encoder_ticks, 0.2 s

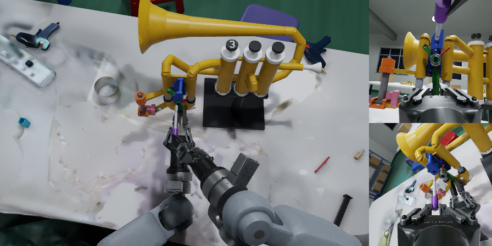R joints -27 66 -41 131 101 7 67, 388 141 298, 63 61 -49, 13 -69 -71, 15. L joints 74 -68 10 -93 -3 -28 -55, 515 160 203, 95 17 27, 15 -98 9, 16. Camera 95 58 1046, 41 9 -91, 21 -98 0
1736,2795,1585,3541,3203,2122,2814,15,2890,1273,2160,987,2012,1726,1425,16

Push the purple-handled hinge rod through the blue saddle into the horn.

1739,2797,1589,3533,3208,2120,2810,0,2890,1273,2160,987,2012,1727,1425,0
